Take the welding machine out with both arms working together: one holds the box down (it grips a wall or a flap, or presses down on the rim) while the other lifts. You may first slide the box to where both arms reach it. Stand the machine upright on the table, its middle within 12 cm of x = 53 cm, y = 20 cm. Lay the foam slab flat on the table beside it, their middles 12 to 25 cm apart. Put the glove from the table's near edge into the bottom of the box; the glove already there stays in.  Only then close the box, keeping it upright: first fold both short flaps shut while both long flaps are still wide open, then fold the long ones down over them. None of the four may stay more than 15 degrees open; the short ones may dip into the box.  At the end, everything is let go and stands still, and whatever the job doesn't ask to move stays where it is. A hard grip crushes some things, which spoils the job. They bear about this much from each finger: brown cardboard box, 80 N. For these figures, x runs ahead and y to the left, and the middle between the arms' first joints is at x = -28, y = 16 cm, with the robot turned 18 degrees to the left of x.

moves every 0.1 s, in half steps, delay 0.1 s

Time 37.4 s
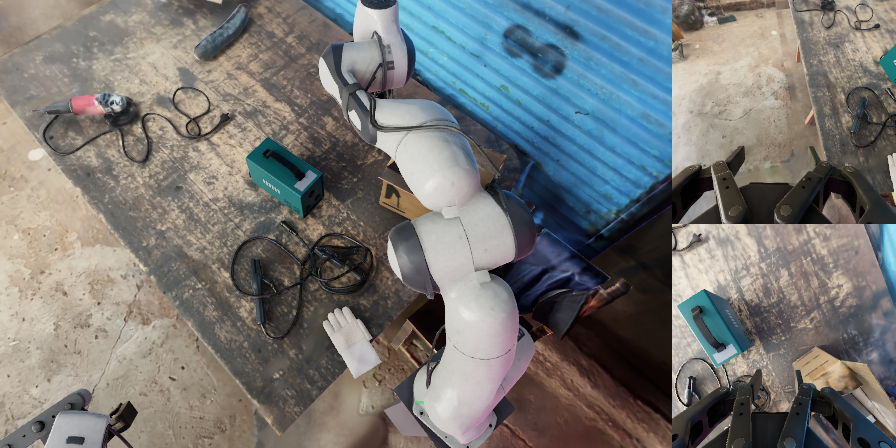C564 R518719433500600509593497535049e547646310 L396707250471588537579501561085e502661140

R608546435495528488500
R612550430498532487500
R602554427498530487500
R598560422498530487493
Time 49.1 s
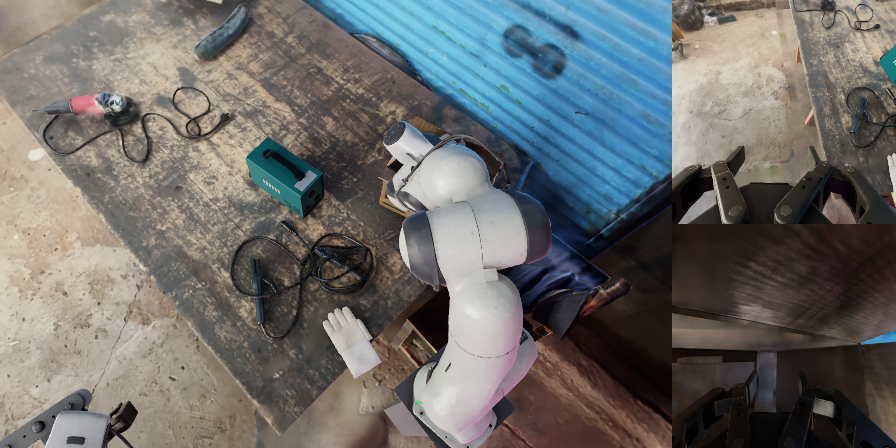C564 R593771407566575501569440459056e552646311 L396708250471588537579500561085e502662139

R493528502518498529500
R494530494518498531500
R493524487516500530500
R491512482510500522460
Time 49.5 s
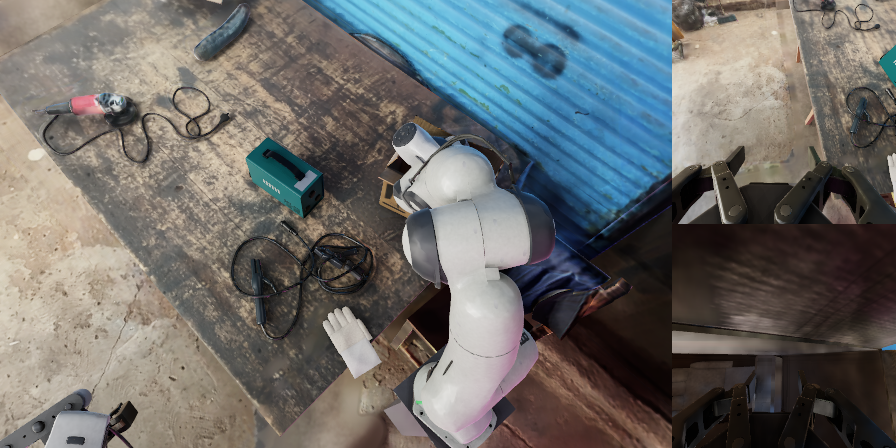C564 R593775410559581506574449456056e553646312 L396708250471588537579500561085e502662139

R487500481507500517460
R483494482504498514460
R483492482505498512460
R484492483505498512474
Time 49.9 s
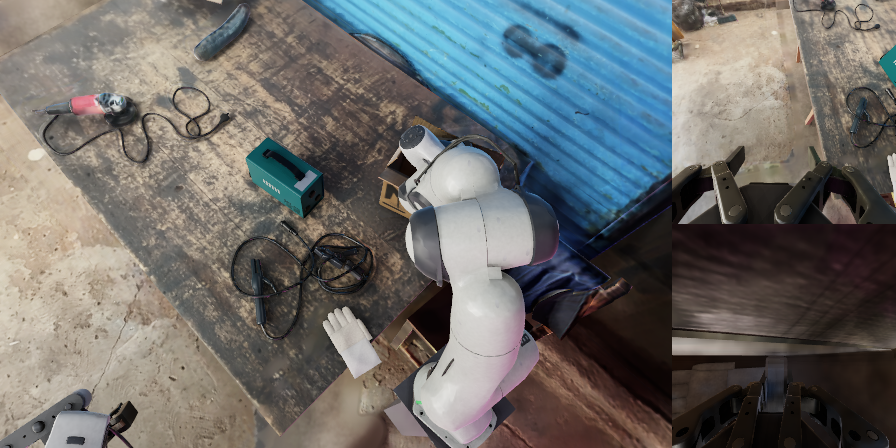C564 R594777410556583507576453454023e555645312 L396708250471588537579500561085e502662139

R484492483503498511480
R486492483503498509480
R490494486502498507480
R492494491
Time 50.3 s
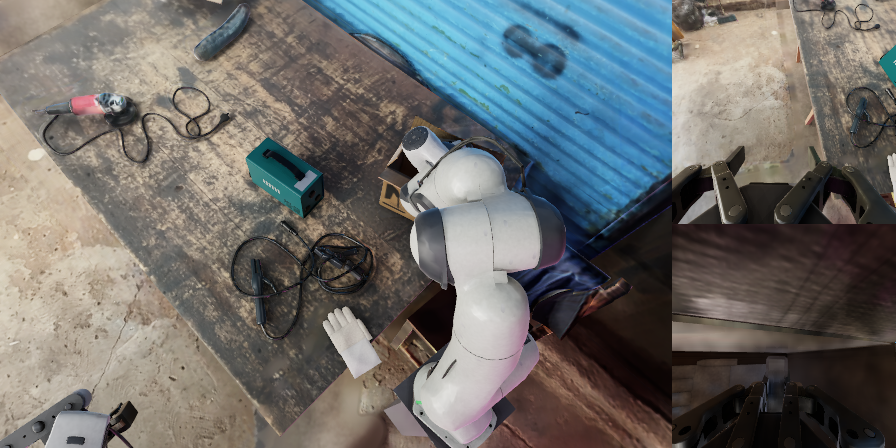C564 R593777408553585509578456454021e556644310 L396708250471588537579500561085e502662139

R497496497
hold
R503500505
R502488507
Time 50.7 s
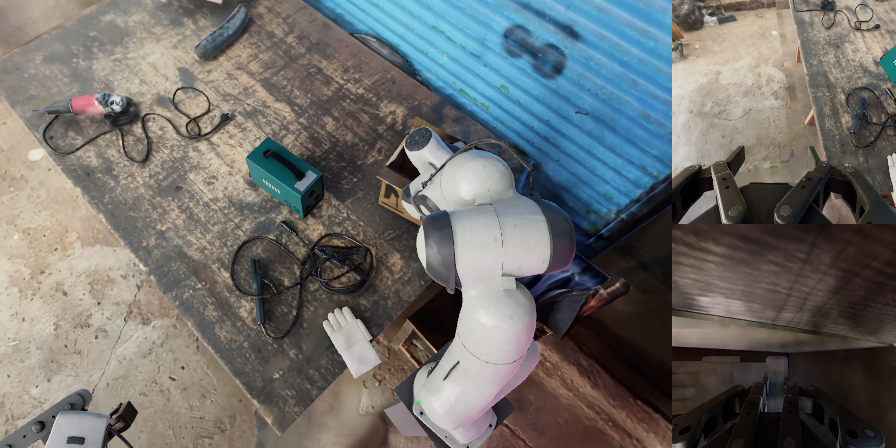C564 R591776407550586509579459454021e558642308 L396708250471588537579500561085e502662139

R502476507
R499440510
R496406511501500498490
R494366513504500501490
R489340515506502506490
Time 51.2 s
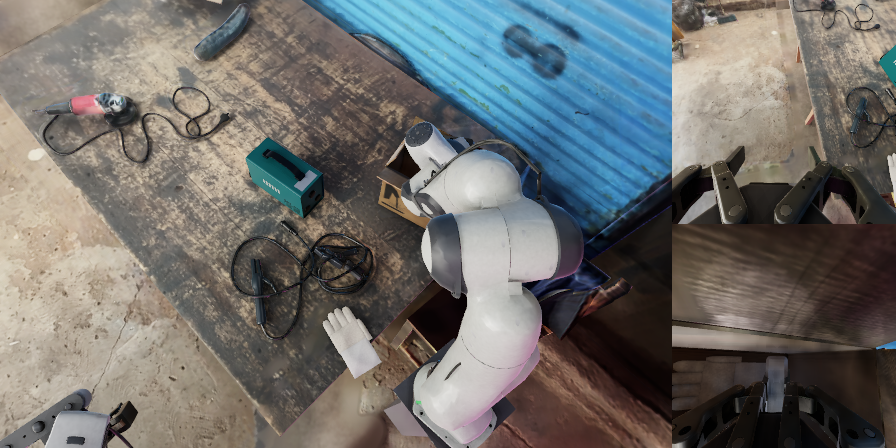C564 R591770408550586510579459455021e560640304 L396708250471588537579500561085e502662139

R485328514508502513490
R479328512511502520490
R476334511511502524490
R471340512513502527490
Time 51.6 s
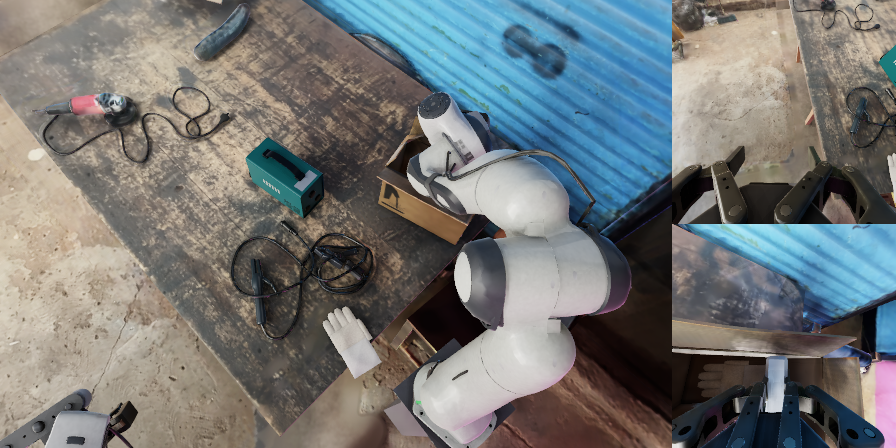C564 R589745410544589516582468453021e569635291 L396708250471588537579500561085e502662139

R466346515513502527490
R461350517513502527490
R442362526511502526490
R425372533509502526490
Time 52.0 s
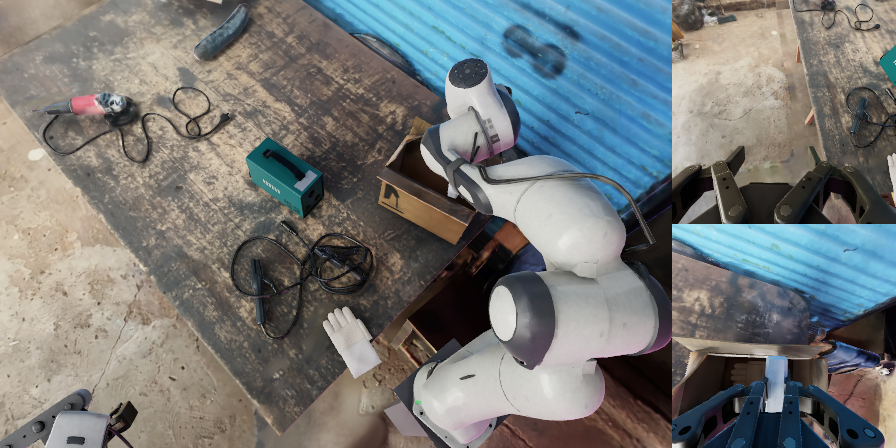C564 R586721412531592524586484451021e577633279 L396708250471588537579500561085e502662139

R410402535506502521490
R403428535503504516490
R400450532502504513490
R427472525500506508490
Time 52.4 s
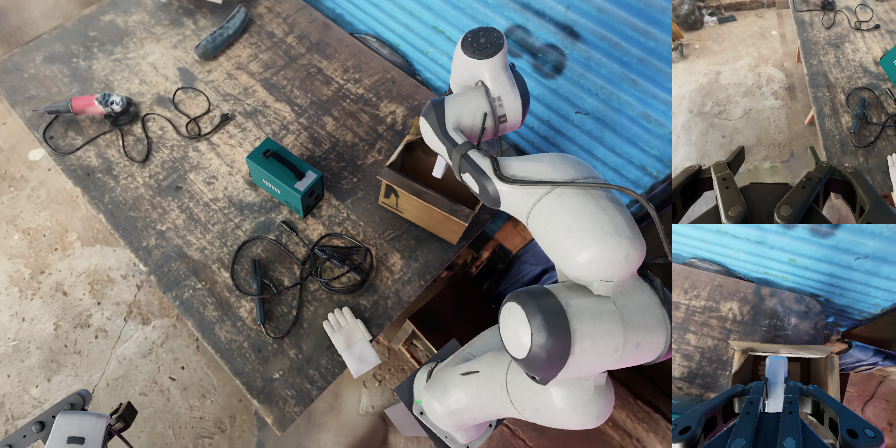C564 R575705416520593530587497451021e579633276 L396708250471588537579500561085e502662139

R426482521500508508490
R419488519501512509490
R402488518501512509490
R419490517500510506490
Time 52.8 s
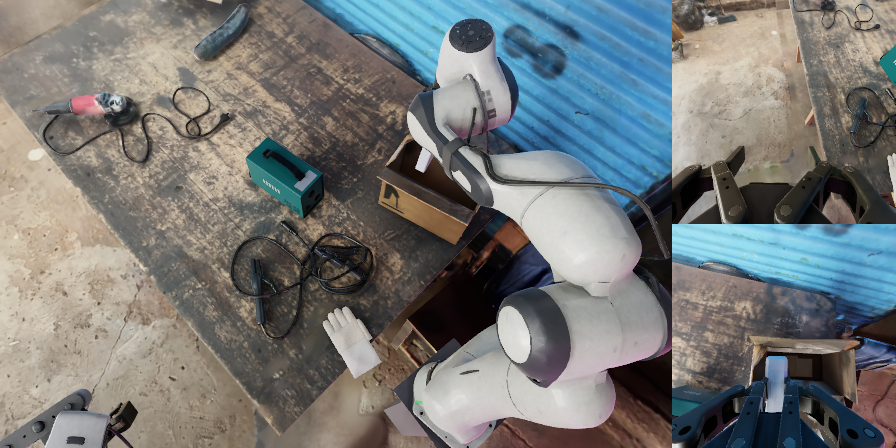C564 R565701417516593532587502451021e578633276 L396708250471588537579500561085e502662139

R416496514500512506490
R413500511501514509490
R401502507501514509490
R414504509501512509490
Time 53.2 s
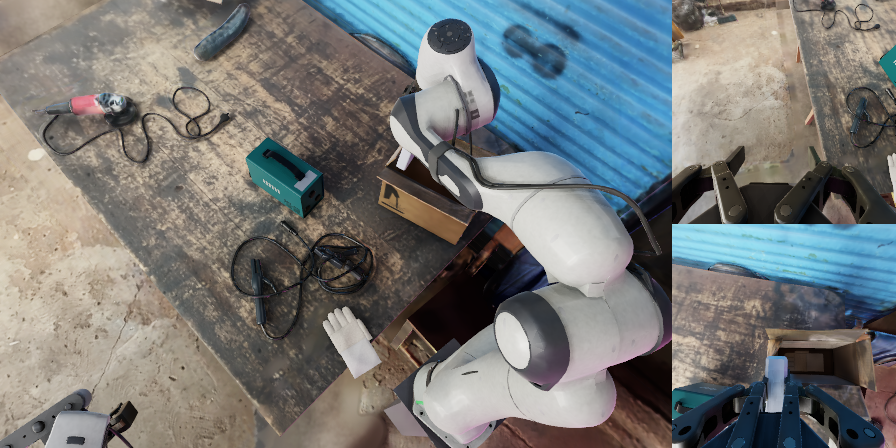C564 R553700416514593534586506449021e577633276 L396708250471588537579500561085e502662139

R408506507501512509490
R405510508501512511490
R395510507503514511490
R411512510501512509490
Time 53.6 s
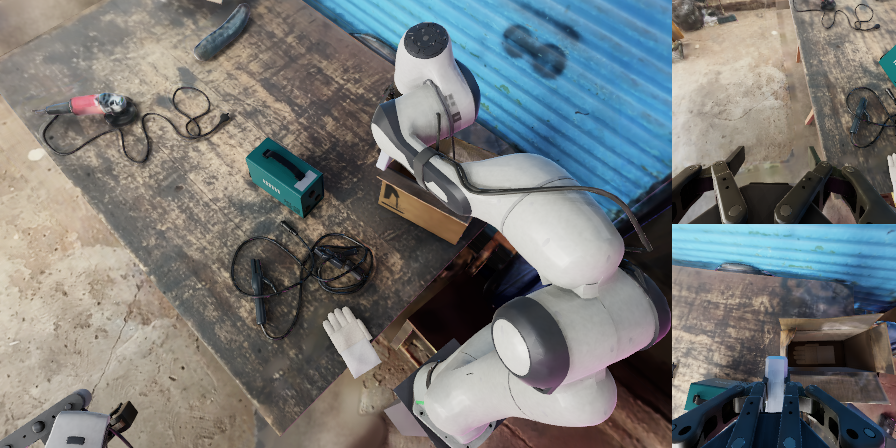C564 R541699414511593535584510446021e576633276 L396708250471588537579500561085e502662139

R406518513501512509490
R401522515503512509490
R392524517503514509490
R407524515502512507490
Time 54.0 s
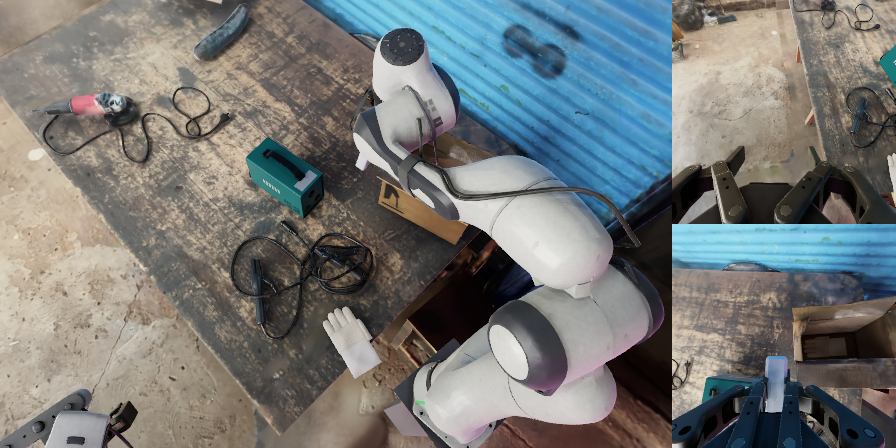C564 R530699413509592537581515444021e574633276 L396708250471588537579500561085e502662139

R406528519502512507490
R403528522502512507490
R394530524502512507490
R409528524500510506490
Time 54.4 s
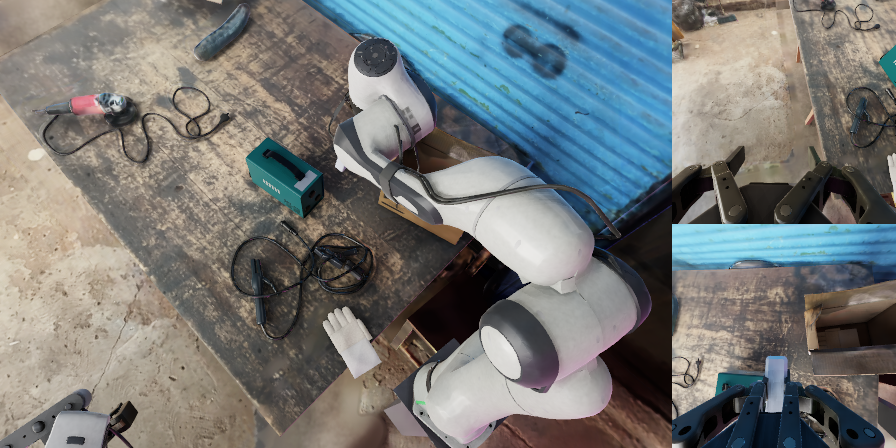C564 R518701412507592539579519442021e571633278 L396708250471588537579500561085e502662139

R403528528502512507490
R400530532502512507490
R389532533502512507490
R403530530501512504490
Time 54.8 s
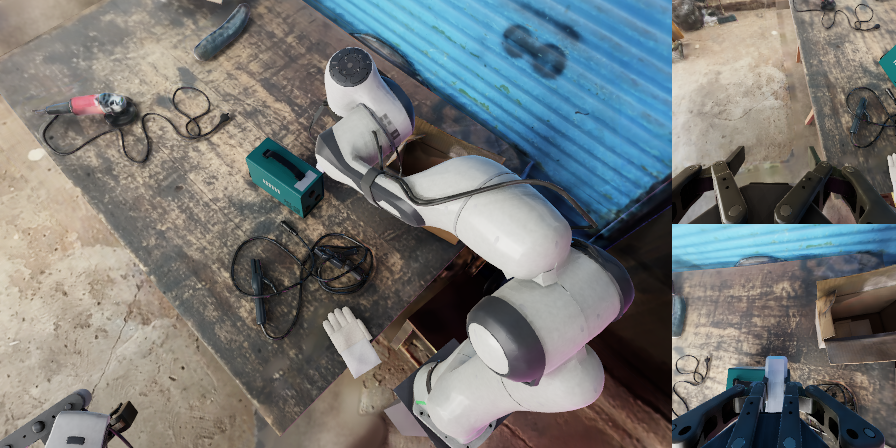C564 R507704412505591541577523441021e567633281 L396708250471588537579500561085e502662139

R401532530503512505490
R396534531503512505490
R388534530505512506490
R405532529503512505490
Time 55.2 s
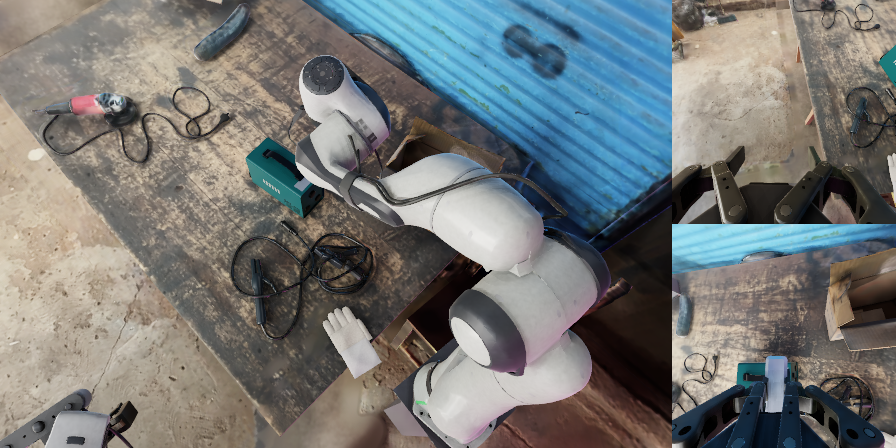C564 R495706412504590543575526439021e562634284 L396708250471588537579500561085e502662139

R403532530503512503490
R399534534503512503490
R389534533505512504490
R402532532503510503490
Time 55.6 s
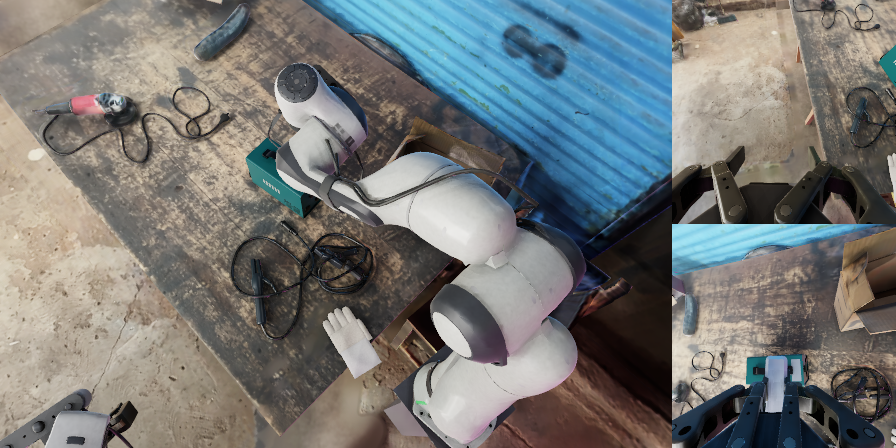C564 R483709413502590544572529437021e556635288 L396708250471588537579500561085e502662139

R400534532505512504490
R398536533505512504490
R390538531505512504490
R403534528506510502490
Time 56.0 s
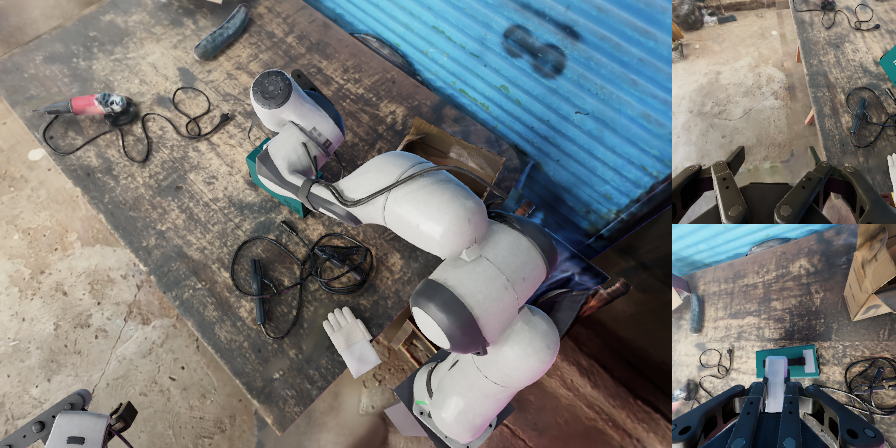C564 R471712413501589545570532436021e549638292 L396708250471588537579500561085e502662139

R399536529506510502490
R396538531508512502490
R387540532508512502490
R403536530508510502490
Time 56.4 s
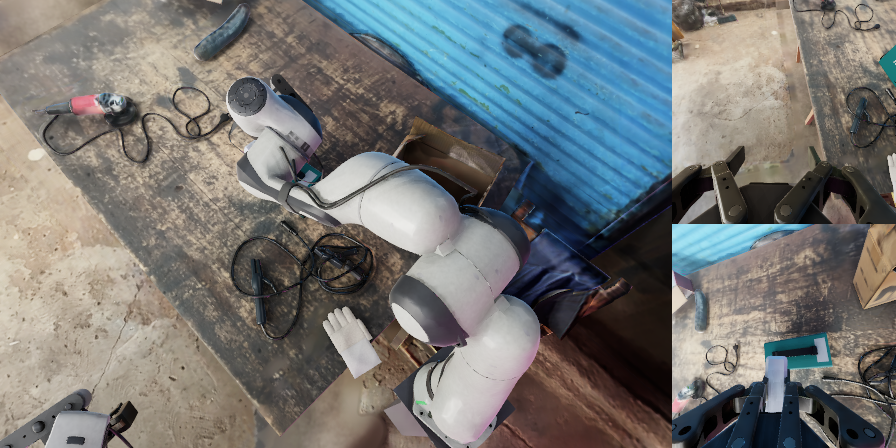C564 R459715414500589546567534434021e543641295 L396708250471588537579500561085e502662139

R400538532508510500490e424556548
R398538531508512500490
R390540531508512502490
R409540530506512502490
